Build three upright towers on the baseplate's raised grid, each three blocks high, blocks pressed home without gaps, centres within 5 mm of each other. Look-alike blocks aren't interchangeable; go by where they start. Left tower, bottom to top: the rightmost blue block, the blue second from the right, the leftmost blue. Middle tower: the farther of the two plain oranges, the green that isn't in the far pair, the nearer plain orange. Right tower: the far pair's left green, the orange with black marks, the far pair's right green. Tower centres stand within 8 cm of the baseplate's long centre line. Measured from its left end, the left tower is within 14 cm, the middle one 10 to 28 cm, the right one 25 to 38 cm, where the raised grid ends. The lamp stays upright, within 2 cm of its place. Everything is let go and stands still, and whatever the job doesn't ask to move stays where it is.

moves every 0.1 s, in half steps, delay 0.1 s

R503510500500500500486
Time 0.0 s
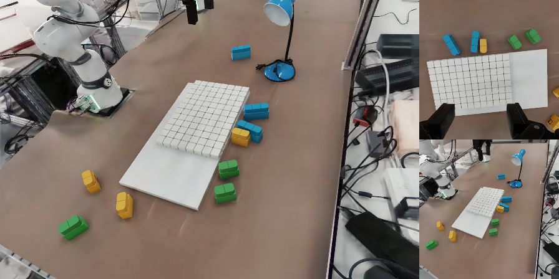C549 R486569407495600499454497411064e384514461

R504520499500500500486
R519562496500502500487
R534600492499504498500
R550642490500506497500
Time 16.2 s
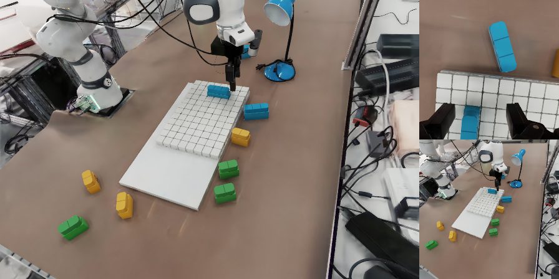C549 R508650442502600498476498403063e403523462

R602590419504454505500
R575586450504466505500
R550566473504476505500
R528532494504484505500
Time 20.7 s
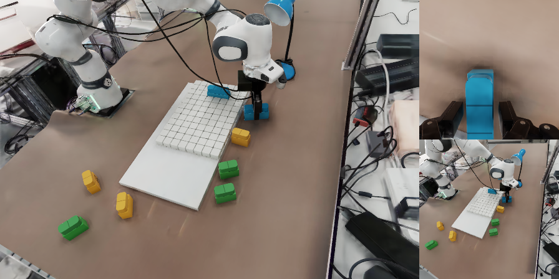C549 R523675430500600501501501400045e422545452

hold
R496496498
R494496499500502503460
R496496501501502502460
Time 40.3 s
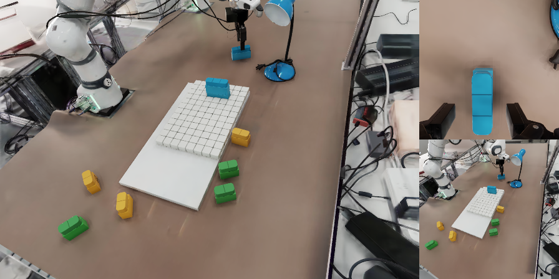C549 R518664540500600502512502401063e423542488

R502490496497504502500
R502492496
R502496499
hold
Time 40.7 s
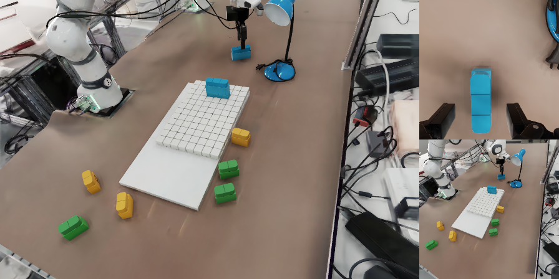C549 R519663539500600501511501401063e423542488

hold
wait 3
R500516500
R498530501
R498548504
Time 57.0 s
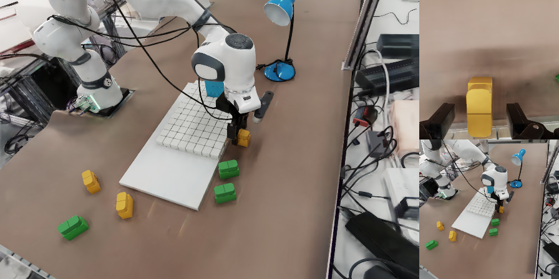C549 R505673399497600501455499411062e416541445

R508500494498500494483
R506502495498500497495
R505502496
R503502498
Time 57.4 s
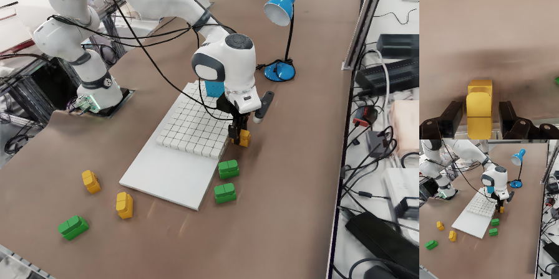C549 R506673398498600500455499411045e416541445

hold
hold
R497504500
R496502501
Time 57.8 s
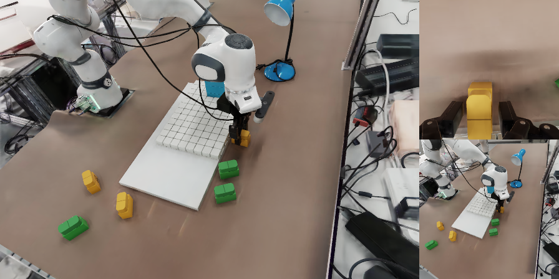C549 R507674398499600500455499411045e416541445

hold
R496498501500500500460
R496496501500500500460
R496496501500500500460
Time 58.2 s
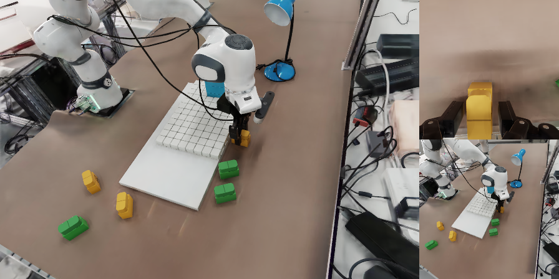C549 R507674398499600500455499411037e416541445

R496496501500500500470
R496486501500500500470
R496474501500500500470
R497434502
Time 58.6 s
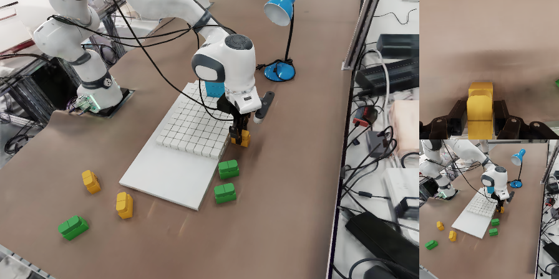C549 R507674398499600500455499411030e416541445

R497394502
R488382507
R481384514
R455420536
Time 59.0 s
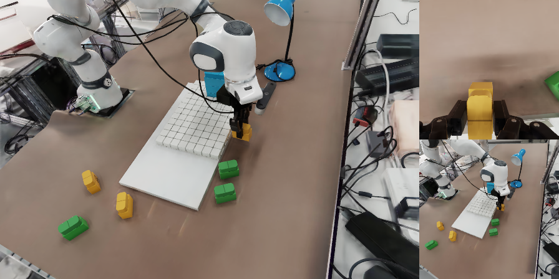C549 R508662397501600499455499411030e413537446

R431458558502496503490
R397486589502494503490
R376494612502492503490
R363492624501490502490
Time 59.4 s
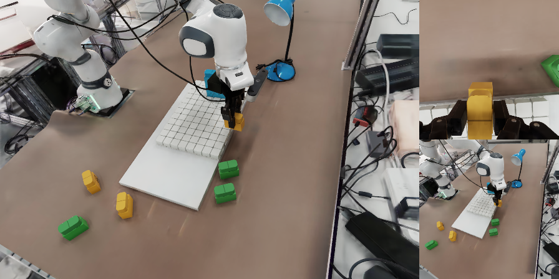C549 R500656404500600500456500410030e405529451

R355484630498490501490
R365484617497492500490
R379486602497492500490
R412498570
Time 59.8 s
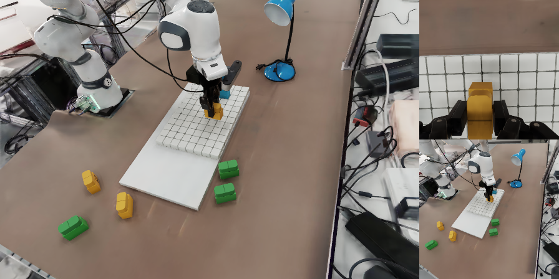C549 R482658421499600501461500408030e394519458

R443508545
R473510520
R492510509
R501506504
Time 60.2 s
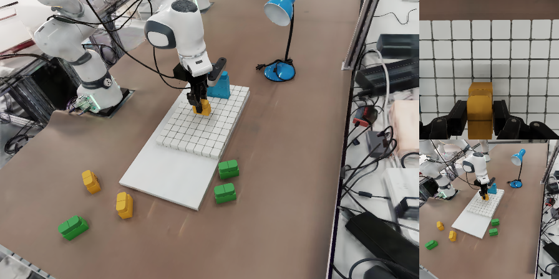C549 R472660428499600501463500407030e387515462

R504504502
R506502501
R506502501
R506502501
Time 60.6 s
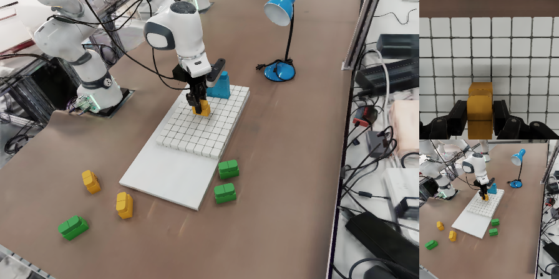C549 R472660428499600501463500407030e387515462

R506500501
R506500501
R506500501
R506500501
R506500501
R506500501
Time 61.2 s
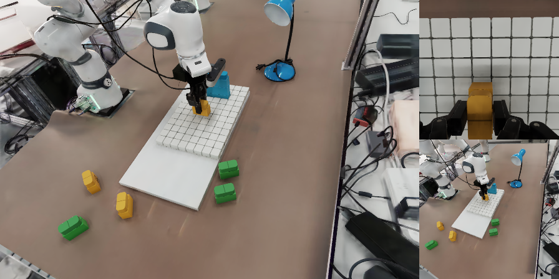C549 R472660428499600500462500407030e387515462

R504500499
R503500498
R503500498
R503500498
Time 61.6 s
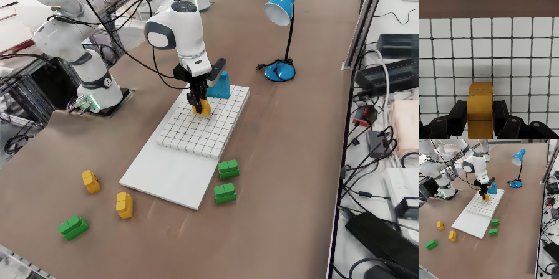C549 R472660429499600499462499407030e387515462

R503500498
R503500498
R503500498
hold
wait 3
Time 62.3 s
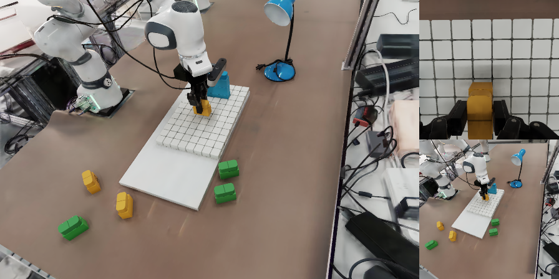C549 R473660429499600499462499407030e388516462

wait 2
R502506499
R503514498
R505516496500500497490
R505516496
R503516498
R502510499
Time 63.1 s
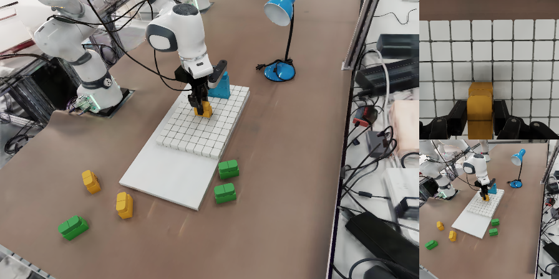C549 R473662428499600499462499407030e389516461

R499504498
hold
hold
hold
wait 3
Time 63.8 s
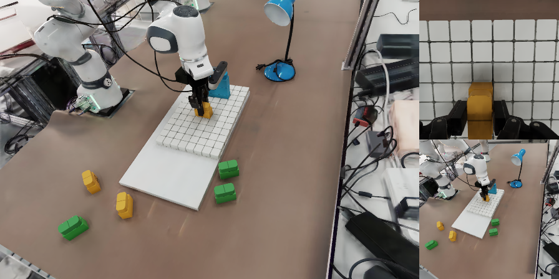C549 R473663428500600499462499407030e390517461

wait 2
R497506502
R497512502
R498518504
R497522502
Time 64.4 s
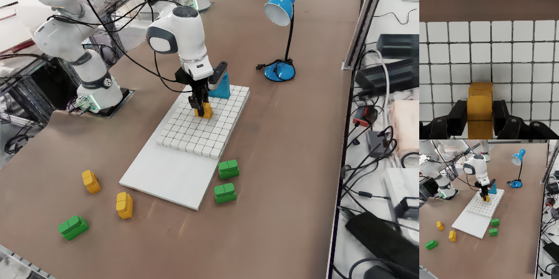C549 R474664428500600499462499408030e390517460

R497526502
R497526502
R497530502
R495532504
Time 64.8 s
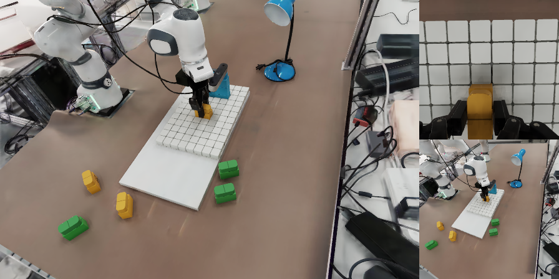C549 R474666428500600499462499408030e391517460

R497530502
R497528502
R498524501
R498530501
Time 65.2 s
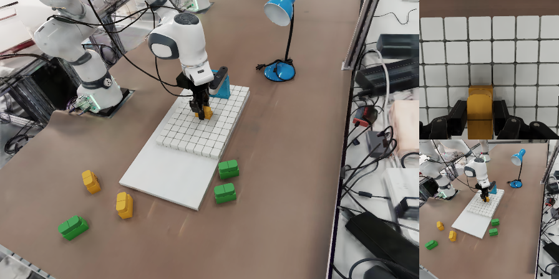C549 R473668428500600500462500408030e393518459

R498530501
R498530501
R498530501
R498530501
R498530501
R498530501
R498530501
R498530501
R500514500501500502521
R500498500501500502521
R500484500501500502521
R500472500501500502515
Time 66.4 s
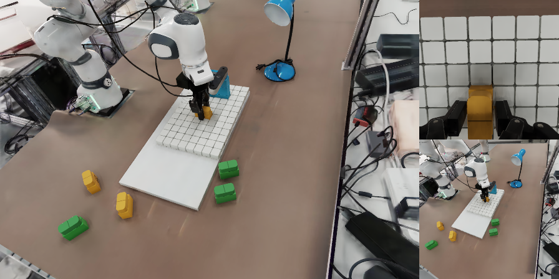C549 R473668428500600499462500408041e393518459

R500432500501500502517
R496396501501498502512
R483392490501496502511
R470402483501492502500
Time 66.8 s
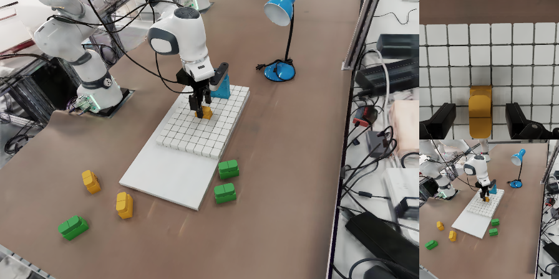C549 R475662427500600499462499408062e390517460

R437436455501484502500
R409468431502476503500
R381488407504470502500
R365496396504466502500
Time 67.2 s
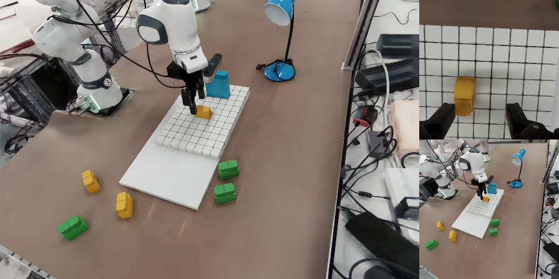C549 R468652418500600498469498405063e381513462

R364494394504464502500
R368490396504464499500
R375488399503464498500
R376488400503464498500
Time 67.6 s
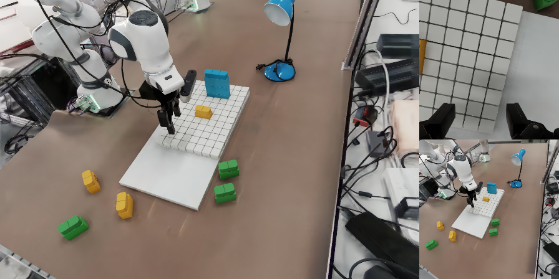C549 R448653398499600499486498401063e376512460

R378488399503462498500
R380490399503462498500
R384490397503462498500
R388490393502464496500
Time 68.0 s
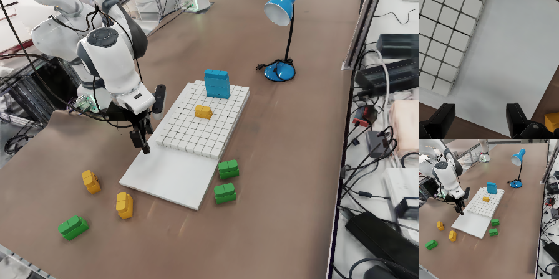C549 R425653378498600499507499400063e372512456

R392490388503464498500
R395496382503464498500
R394502377504462499500
R394506374504462502500
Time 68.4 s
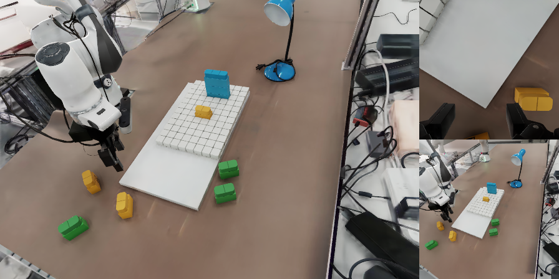C549 R409651363501600497522497403063e369513453

R393508373505462504500
R395508372507462502500
R397516372507462502500
R396522370506464501500
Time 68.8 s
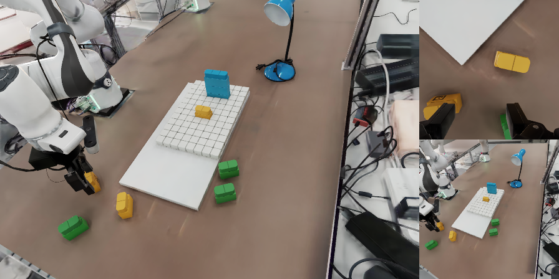C549 R390651344500600497540497408063e371516444

R410550382506468501500
R422574396506470501500
R455576426507478500500
R482568449506484498500
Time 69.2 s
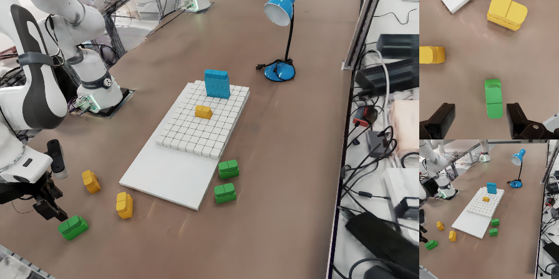C549 R372658327499600498555499416063e373524430

R505542469505490496500
R516518481502492496500
R519502488502494496500
R518494491501496494500
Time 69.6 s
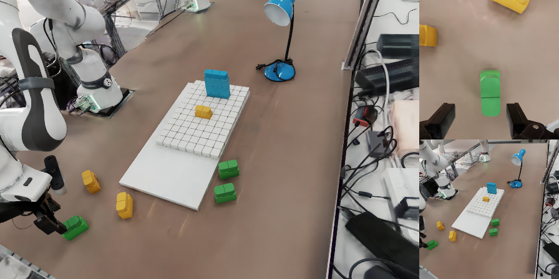C549 R371664324498600499557501418063e374529424

R515496494
R515498496
R512498499
R508500501
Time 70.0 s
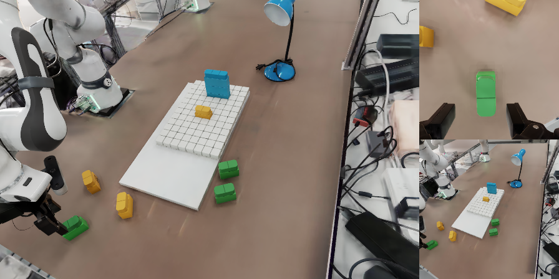C549 R372663323500600499558499418063e374529424

hold
hold
hold
hold
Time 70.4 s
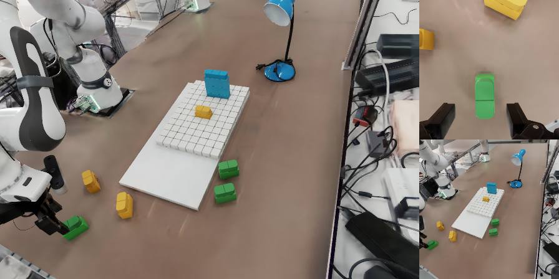C549 R373663323501600500558499419063e374529423

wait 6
R503514498
R508528497
R508550497500498500500
R506566495
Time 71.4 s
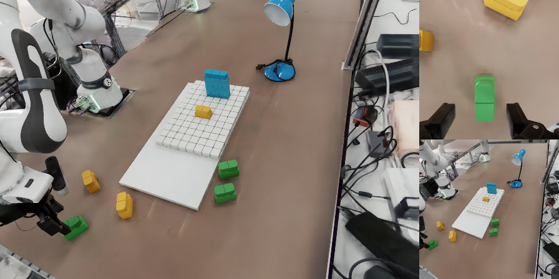C549 R374665323501600501558500419063e374530422

R501566492
R497560490
R496540488
R499522488
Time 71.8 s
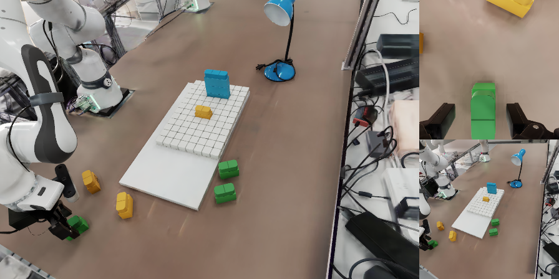C549 R374674324501600502559501419063e376534418

R500508490496500501482
R500500490496500501482
R501496492496500501483
R500498493496500501495
